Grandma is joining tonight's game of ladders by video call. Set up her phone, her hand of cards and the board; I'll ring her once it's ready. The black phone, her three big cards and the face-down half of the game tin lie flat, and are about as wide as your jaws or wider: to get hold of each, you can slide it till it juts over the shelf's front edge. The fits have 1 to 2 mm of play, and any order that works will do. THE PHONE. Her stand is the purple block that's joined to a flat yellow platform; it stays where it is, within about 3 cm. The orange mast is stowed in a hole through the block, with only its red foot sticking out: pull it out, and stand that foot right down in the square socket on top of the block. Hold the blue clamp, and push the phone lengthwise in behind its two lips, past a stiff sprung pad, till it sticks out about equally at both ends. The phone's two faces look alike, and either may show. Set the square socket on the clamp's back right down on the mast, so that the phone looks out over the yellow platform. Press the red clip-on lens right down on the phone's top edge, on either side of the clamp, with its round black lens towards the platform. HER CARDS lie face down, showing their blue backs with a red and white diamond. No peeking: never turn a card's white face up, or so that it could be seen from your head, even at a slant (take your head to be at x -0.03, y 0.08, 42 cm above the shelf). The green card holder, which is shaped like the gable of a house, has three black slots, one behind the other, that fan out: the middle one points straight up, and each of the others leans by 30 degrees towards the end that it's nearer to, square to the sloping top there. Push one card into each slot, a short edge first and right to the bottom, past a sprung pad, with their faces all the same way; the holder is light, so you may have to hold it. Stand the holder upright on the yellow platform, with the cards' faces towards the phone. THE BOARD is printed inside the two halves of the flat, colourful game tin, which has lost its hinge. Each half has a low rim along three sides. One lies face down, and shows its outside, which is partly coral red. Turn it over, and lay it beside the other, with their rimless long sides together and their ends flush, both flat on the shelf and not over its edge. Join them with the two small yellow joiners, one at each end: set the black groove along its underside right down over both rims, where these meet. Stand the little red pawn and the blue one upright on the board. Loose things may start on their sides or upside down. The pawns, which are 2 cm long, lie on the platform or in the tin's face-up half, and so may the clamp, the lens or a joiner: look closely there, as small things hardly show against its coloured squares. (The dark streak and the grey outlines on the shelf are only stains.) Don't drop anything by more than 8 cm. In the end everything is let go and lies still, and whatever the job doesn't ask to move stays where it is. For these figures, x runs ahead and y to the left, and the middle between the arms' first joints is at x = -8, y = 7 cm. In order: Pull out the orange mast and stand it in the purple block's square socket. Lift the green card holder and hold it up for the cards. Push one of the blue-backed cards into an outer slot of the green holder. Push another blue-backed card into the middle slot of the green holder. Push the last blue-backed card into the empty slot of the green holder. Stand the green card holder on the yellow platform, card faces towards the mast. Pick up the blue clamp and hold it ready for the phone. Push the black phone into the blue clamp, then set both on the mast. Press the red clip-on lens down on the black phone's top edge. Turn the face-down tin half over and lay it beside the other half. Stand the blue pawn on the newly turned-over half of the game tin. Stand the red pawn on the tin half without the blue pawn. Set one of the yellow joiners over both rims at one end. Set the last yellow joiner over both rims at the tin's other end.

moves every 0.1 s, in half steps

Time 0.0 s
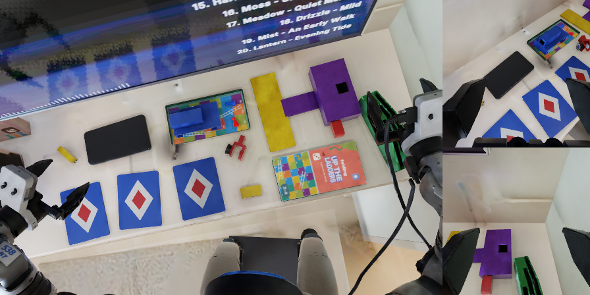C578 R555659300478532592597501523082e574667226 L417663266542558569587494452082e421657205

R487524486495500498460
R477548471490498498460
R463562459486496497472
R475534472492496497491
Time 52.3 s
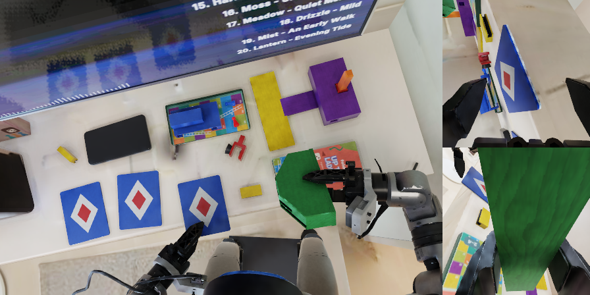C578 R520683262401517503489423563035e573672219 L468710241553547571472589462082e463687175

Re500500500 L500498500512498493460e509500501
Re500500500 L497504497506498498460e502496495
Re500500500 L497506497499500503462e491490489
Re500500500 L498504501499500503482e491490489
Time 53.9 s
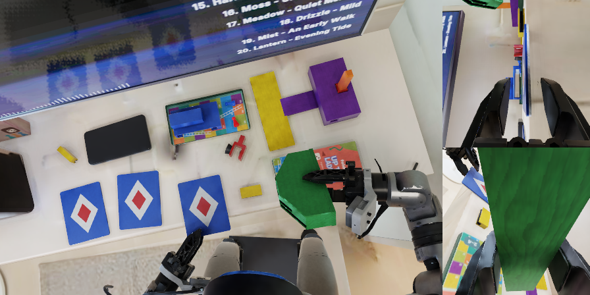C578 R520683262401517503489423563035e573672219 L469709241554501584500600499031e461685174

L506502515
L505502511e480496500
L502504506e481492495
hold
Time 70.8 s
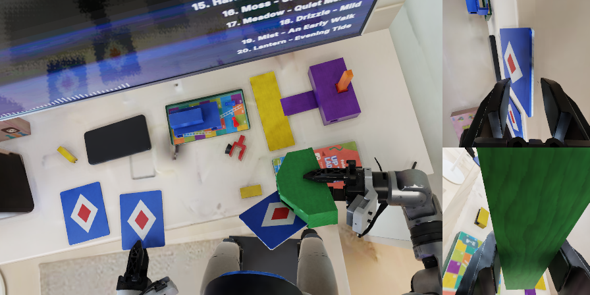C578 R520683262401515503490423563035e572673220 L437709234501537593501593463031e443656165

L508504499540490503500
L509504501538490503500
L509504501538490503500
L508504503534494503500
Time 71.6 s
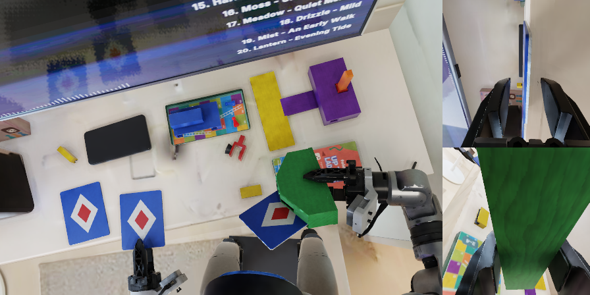C578 R520683262401515503490423563035e572673220 L437710236489499599501600501031e450672167

L508502508
L507500506
L506500504500502500469
L508500503500502500469
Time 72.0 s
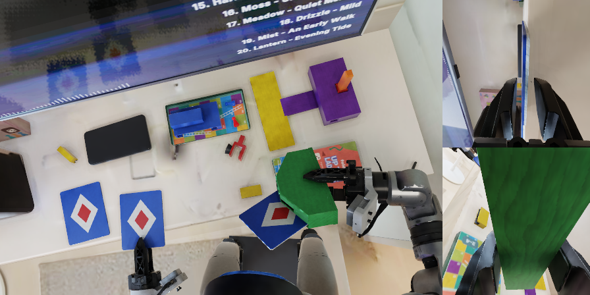C578 R520683262401515503490423563035e572673220 L437710237489500599501600500011e450673167

L508498503501504502483
L508502503
L508502503
L505502502
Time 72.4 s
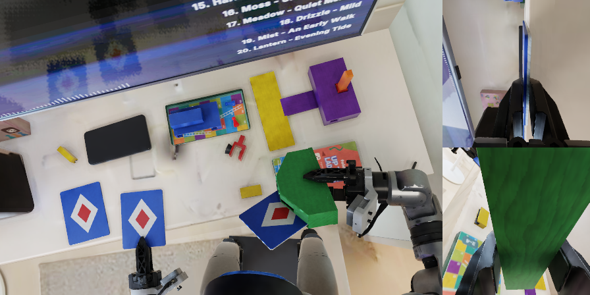C578 R520683262401515503490423563035e572673220 L437710237489499599500600501005e450673167

L504502500
hold
hold
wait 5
R507506491502490490490 L501474497
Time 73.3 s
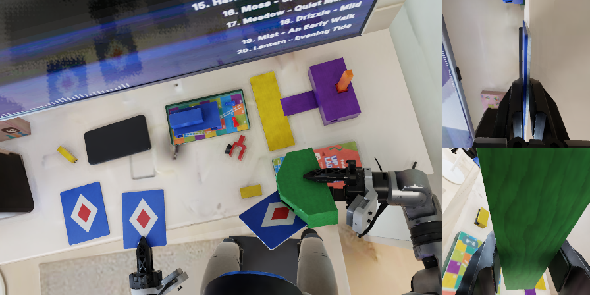C578 R520683262401516503489423562035e572673220 L438710237490500600500600500005e449672167

R511514480506478482490 L502446495
R510510483503482486490 L527436517502514484496
R505506491500490496490 L547436543506528469496
R503502497 L568448558503540455496
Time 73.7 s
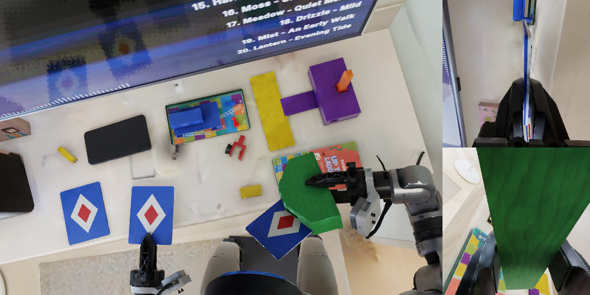C578 R521685260403523495478423559035e573671222 L443703239500502600508600498005e447667165

L575454559501544450496
L578456556499548451496
L579456549497550451496
Re504490505 L579458538493554457496
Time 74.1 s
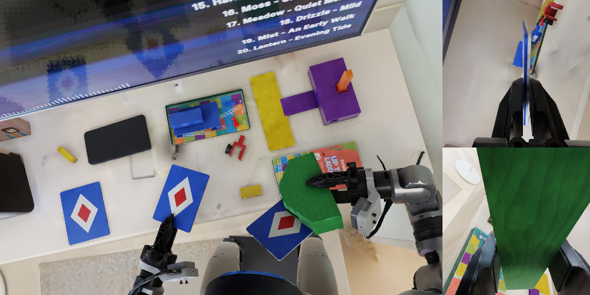C578 R521685259403523494478422559035e573671222 L458696249535502594533593486005e436667174

Re504488505 L579456532491554458496
L574454521491558463496
L567452515490558465496
L556452504490560472496
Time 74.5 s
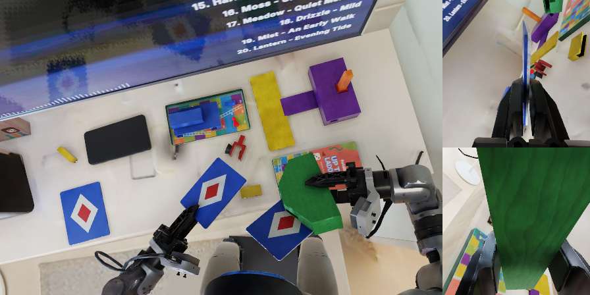C578 R521685259403523494478422559035e573670223 L472690253568498574540585465005e428666186

L549450499489560474496
L537456491490564481496
L525460487489564485496
L517474484492552491496
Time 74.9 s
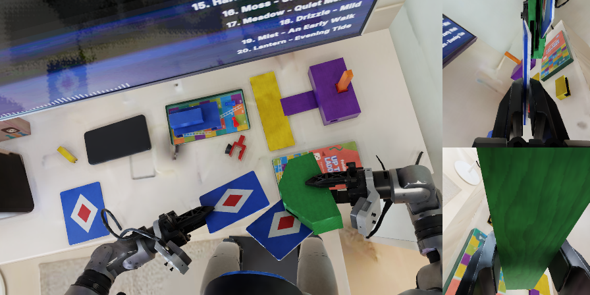C578 R521685259403522494478423559035e573670223 L480685250591497541527579445005e423664200

L516486482492540492496
L525500487497520493496
L532510493500508494496
L523506499
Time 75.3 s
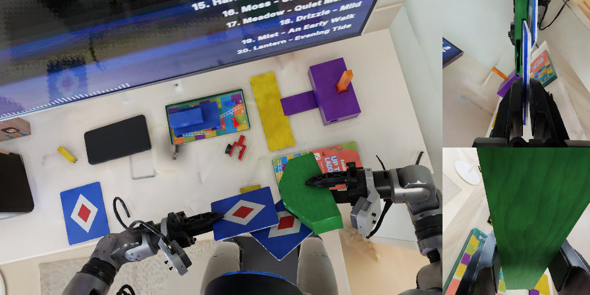C578 R521685259403523494478423559035e573670223 L484686247596495527521576438005e423667205

L512498503
L501490508
L499488509
L499488509
L499488509
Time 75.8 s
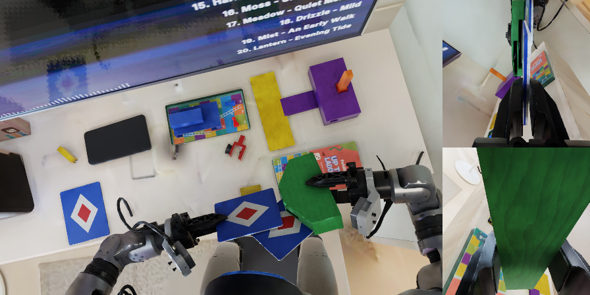C578 R521685259403523494478423559035e573670223 L485687246596495527521576439005e423668204

L499490509
L499492509
L499494507
L498494505
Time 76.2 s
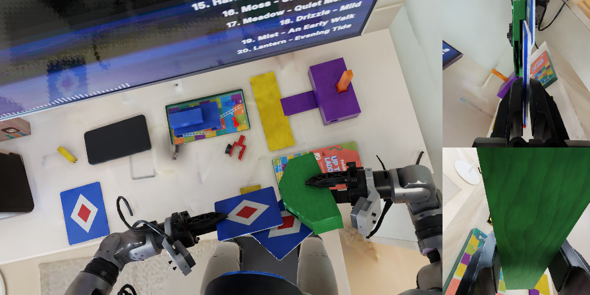C578 R521685259403523494478423559035e573670223 L485686247596495527521577440005e423668205

L499496503
hold
hold
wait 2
L505500502501500497496
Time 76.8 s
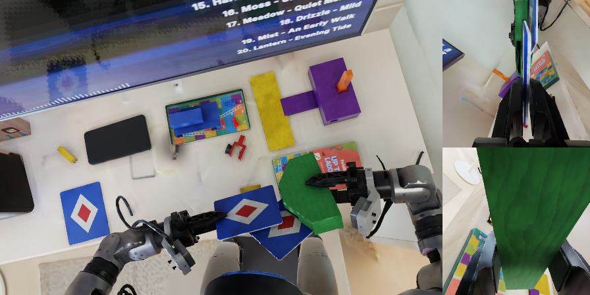C578 R521685259403523494478423559035e573670223 L485685247596494528522577440005e424668205

L512500503503500497496
L514502503503500497496
L510506498
L507508495
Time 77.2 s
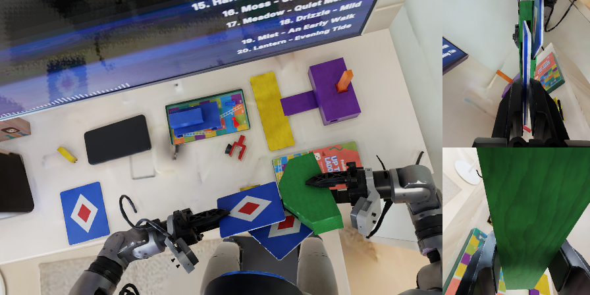C578 R521685259403523494478423559035e573670223 L486685249595491529525577442005e424670205

L504506494
L502506495
L502506495
L503506497
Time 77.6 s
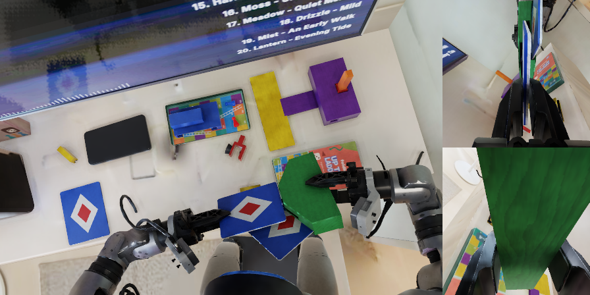C578 R521685259403523494478423559035e573670223 L487685248595491528525577442005e424670205

L501504497
hold
hold
hold
L500504500499500498496
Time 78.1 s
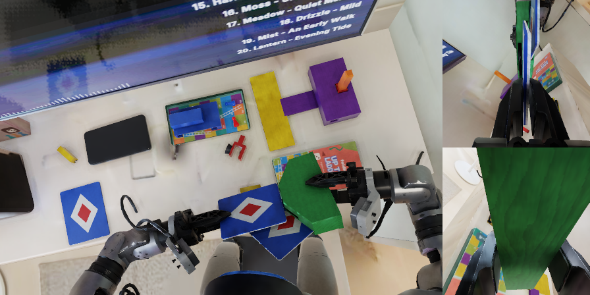C578 R521685259403523494478423559035e573670223 L487685248596492528524577441005e424670205

L500504500501502497496
L504502498
L506500500
L512500502
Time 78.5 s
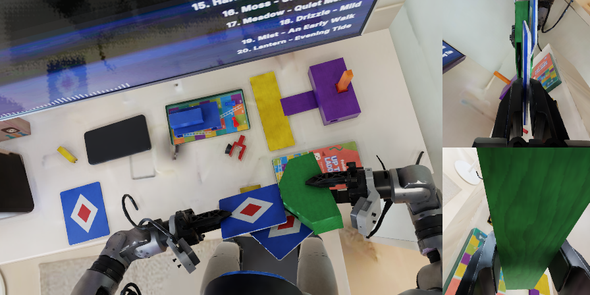C578 R521685259403523494478423559035e573670223 L487686248596491527524577441005e425672205

L515498505
L513498505
L515496505
L515496505
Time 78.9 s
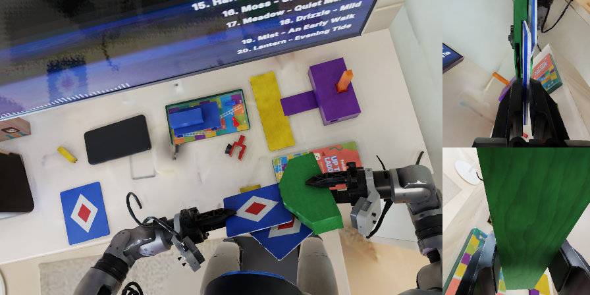C578 R521685259403523494478423559035e573670223 L490686249596491527523578442005e425673206

L515494505
L515496505
L516496506
L515496505
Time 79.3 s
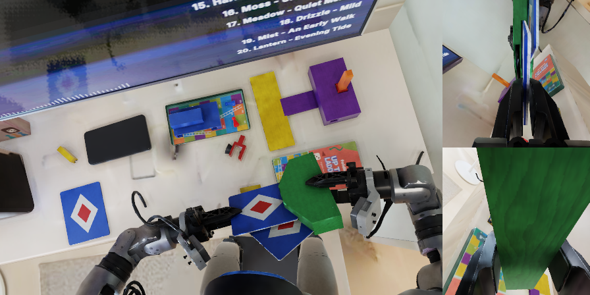C578 R521685259403523494478423559035e573670223 L492686250596491527524578442005e426674206

L515494505
L515494505
L515494505
L517494504
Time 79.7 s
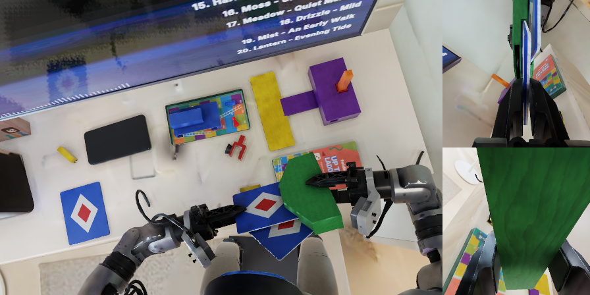C578 R521685259403523494478422559035e573670223 L494686250596491527524578442005e427675207

L519494503
L519494503
L518494501
L518494501
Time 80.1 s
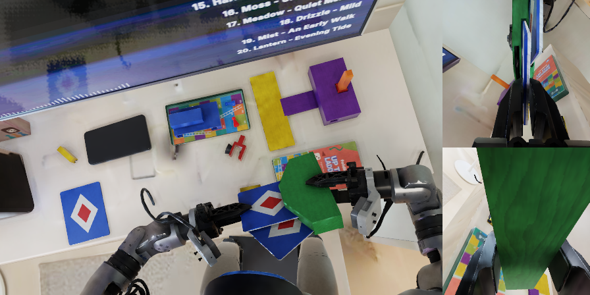C578 R521685260403523494478422559035e573669223 L497686251596491528524578442005e428676208

L516494502
L516494502
L518494501
L519492503
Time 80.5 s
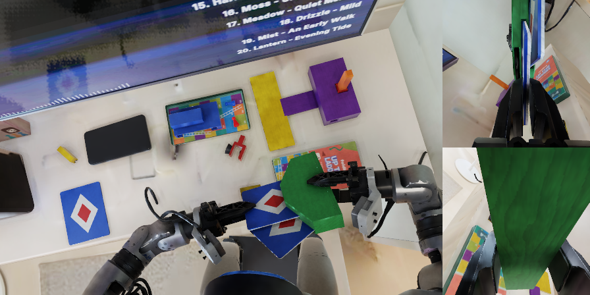C578 R522685260403524495478423560035e573669223 L499686252596492528524577441005e428677208

R495498498 L500500500500500500496
R492498497 L500500500
R491498495
R494496496
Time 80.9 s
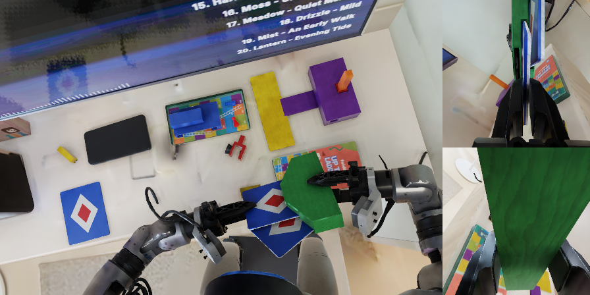C578 R522685260403524495478423560035e573669223 L499686252596492528524577441005e429678208

R494496496
R494498496
R494496496 L507498501501502497496
R494498496 L514496503500504496496
R494498496 L519496503501504493496
R492498497 L521494504501506493496
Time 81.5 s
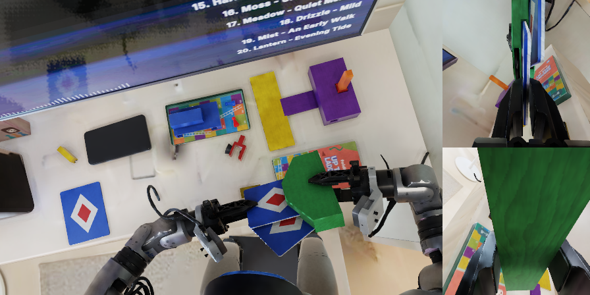C578 R523685261403525496477424560035e574669223 L499687253596491527524577441005e429679209

R491496493 L518494501502506495496
R488496492502496504490 L500500500500500500496
R485496491500494506490 L500500500
R485494491500494506490
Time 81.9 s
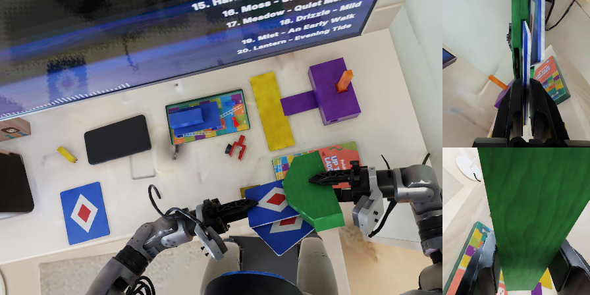C578 R523686260404526496477424561035e574669222 L499687253596490527525576440005e430679209

R489494494502496506490 L505498502
R489494494502496506490 L505496502
R489494494502496506490 L503498501
R489494494502496506490 L499498498
R489494494502496506490 L499498498502500499521
R489494494502496506490 L499498498502500499521
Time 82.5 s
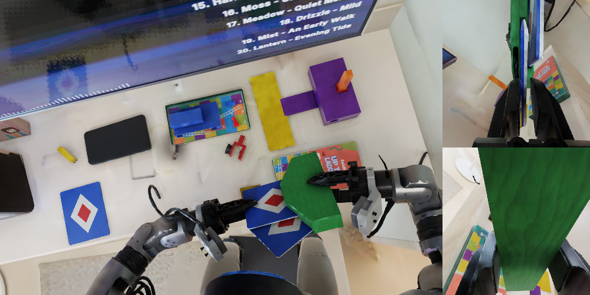C578 R522685260403523495478423560035e574669223 L499688253596490527525576441016e430679209

R494498496 L500498500500500500515
R504502500
R504502500 L485500495
R503502501 L468500492
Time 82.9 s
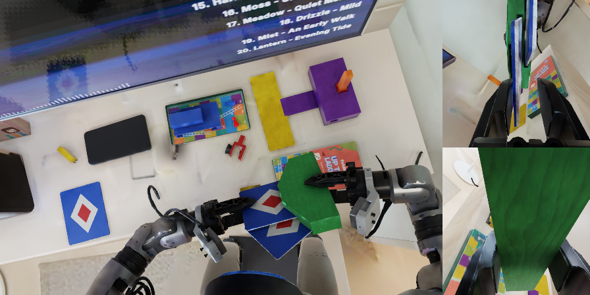C578 R521684260403522494479422559035e573670223 L498688252596491527524576440024e429679208

L439502484
L421502481
L411508459496486510540
L409514439489472526540
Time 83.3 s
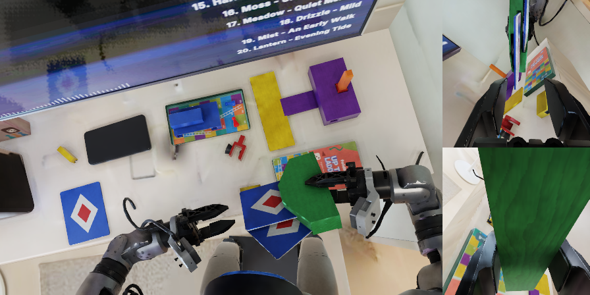C578 R521685260403523494478423559035e573669223 L484691246594497533524574437047e426671202

L409516434489466540540
L408508452495464544524
L398512474496462547512
L389518484492460549500
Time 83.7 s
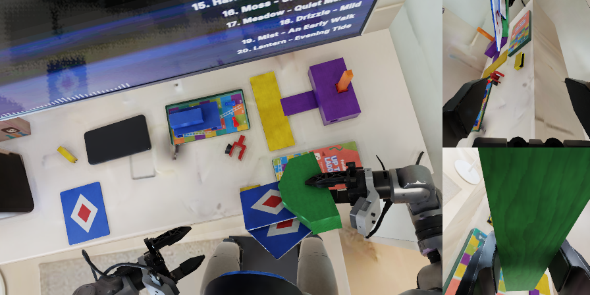C578 R521685260403523494478423560035e573669223 L467696235582525552520572433081e424653186

L381522492491458551500
L376526489487458551500
L371532487483456553500
L369532484481456552500e528468464
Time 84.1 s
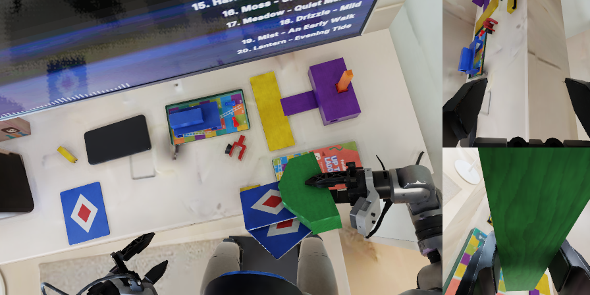C578 R521685260403523494478423560035e573669223 L447700232556551565515571431081e428644179

L366532485479452552500e525476468
L363532484478452551500
L364530497478452551500
L363528506477454549500
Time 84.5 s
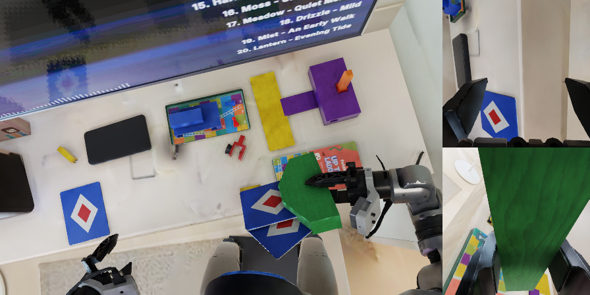C578 R521685260403523494478423560035e573669223 L426706231521570568513567427081e431641176

L363528519479454548500
L366526526478456546500
L408516519486468530500
L448506500492480517500
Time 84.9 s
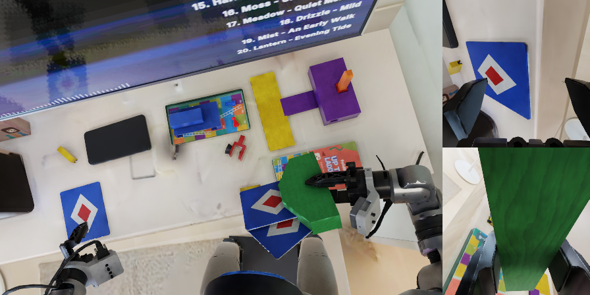C578 R521685260403523494478423560035e573669223 L409710236492578562514562423081e428642179

L478500490496490506500
L487500490
L488498492
L488498492
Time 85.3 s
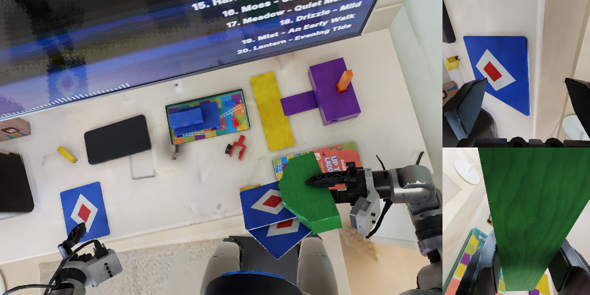C578 R521685260403523494478423559035e573669223 L408710236490579561515562423081e428642179

L491498493
L494498496
L497500497
hold
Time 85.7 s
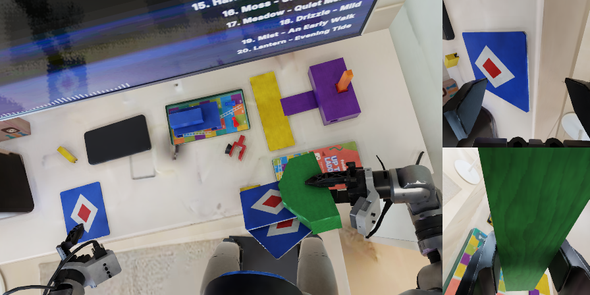C578 R521685260403523494478423559035e573669223 L407710235489579561515562423081e428642179

hold
L495518509
L491536519500496500500
L492542517
L496538506
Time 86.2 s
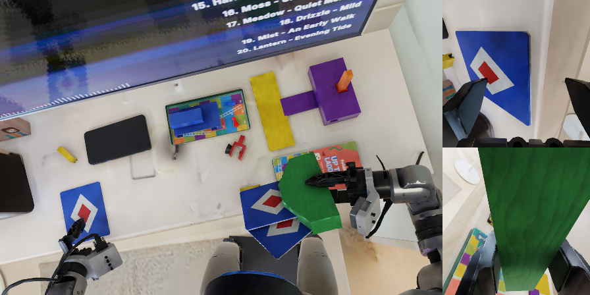C578 R521685260403523494478423559035e573669223 L406714238488578561517562424081e426646182

L499524498
L501514497
L506508484
L509506470
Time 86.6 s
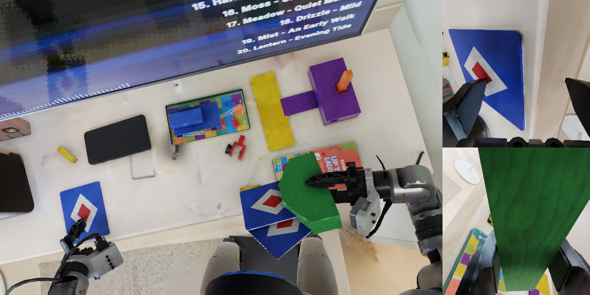C578 R521685260403523494478423559035e573669223 L405716238487577562518563425081e426647182

L513506458
L514506457
L515506459496506500500
L517506458496506500500
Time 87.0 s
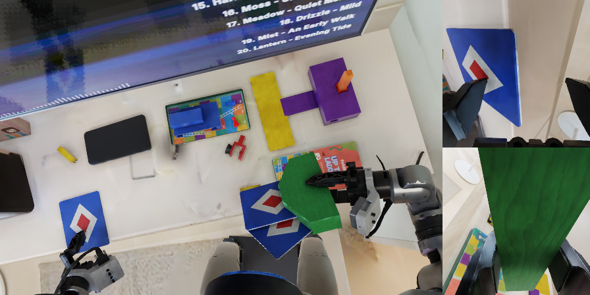C578 R521685260403523494478423559035e573669223 L406716231486578562518563424082e428645179

L517506458496504500500
L518506460
L516506471
L512506482
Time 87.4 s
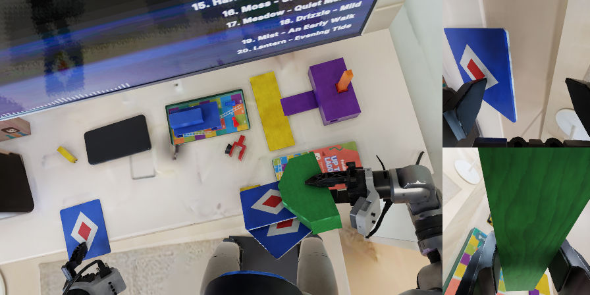C578 R521685260403523494478423559035e573669223 L407716225485578561517563424082e430644176

L509506492
L510500493
L508492494
L508480494
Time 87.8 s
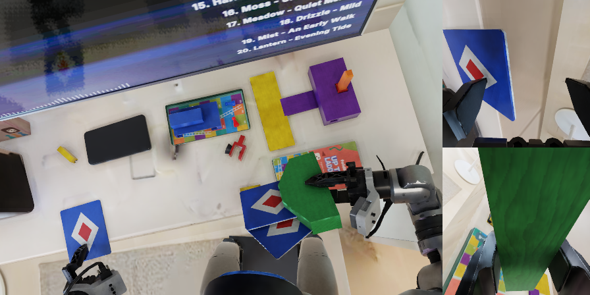C578 R521685260403523494478423559035e573669223 L408715224486579560517562423082e430643176

L507470501
L506478504
L505490507
L503498503
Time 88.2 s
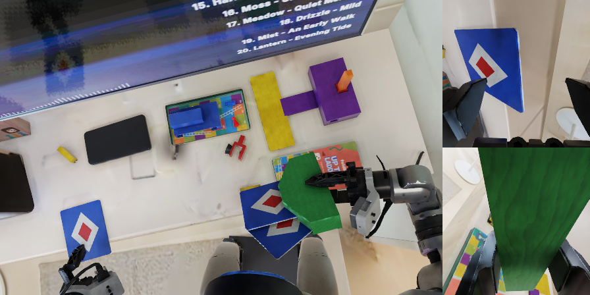C578 R521685260403523494478423559035e573669223 L408712224486579560516562423082e431640175

L504500500
L504500500
L504502500
hold
L503498501515496505500
L502496506528490510500
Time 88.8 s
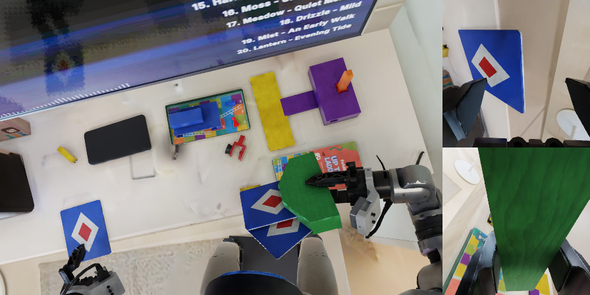C578 R521685260403523494478423559035e573669223 L408711225484575564518566427082e432641174

L503496507539488516460
L504500505539490516460
L504500505538490519462
L503502503538488519482
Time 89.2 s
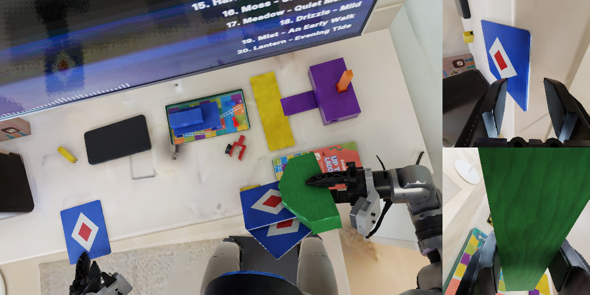C578 R521685260403523494478423559035e573669223 L408710226471555579517584448034e437649168

L503502503538488519493
L505502502537488517500
L505502502536490518500
L505502502538488519500
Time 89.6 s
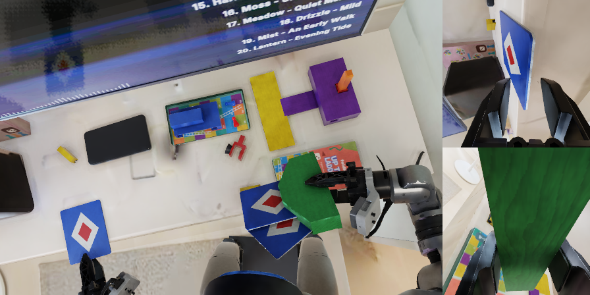C578 R521685260403523494478423559035e573669223 L408710227459530586512595472031e443660166

L504502505538490519500
L506502504538490519500
L506500508531492517500
L504500509528492514500
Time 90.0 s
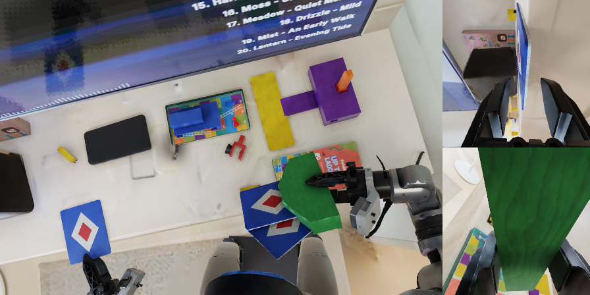C578 R521685260403523494478423559035e573669223 L407710228449506586504600495031e447670167

L502500514515498509500
L501500517507502506500
L501498517
L503498516
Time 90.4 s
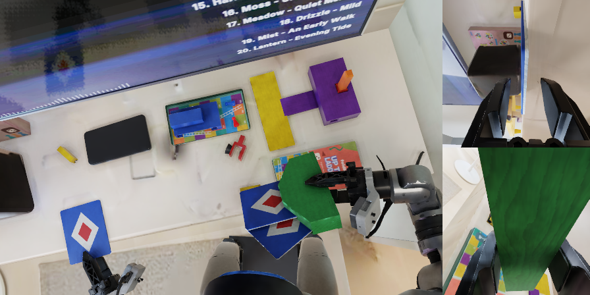C578 R521685260403523494478423559035e573669223 L407710229447500585501600500031e447674169

L505498511
L506498508498504501469
L506498508498504501469
L506496508501504502483
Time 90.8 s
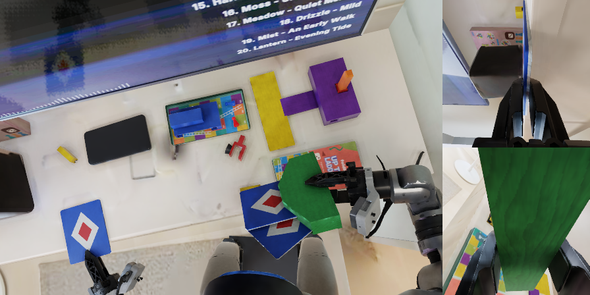C578 R521685260403523494478423559035e573669223 L406710230447500585500600501004e447674169

L505502507
L505502507
L506502504
L505502502
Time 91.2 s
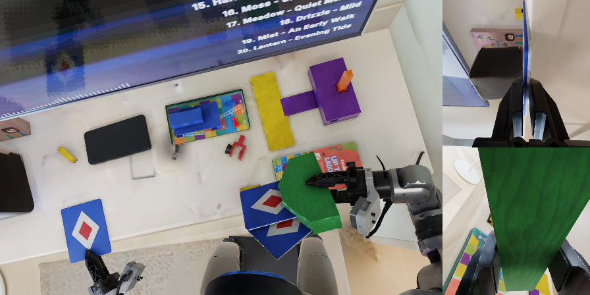C578 R521685260403523494478423559035e573669223 L407710230448500585500600500005e447674169

L503502503
hold
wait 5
R485476500484496504490 L503472497
R470452500472494510490 L507444495
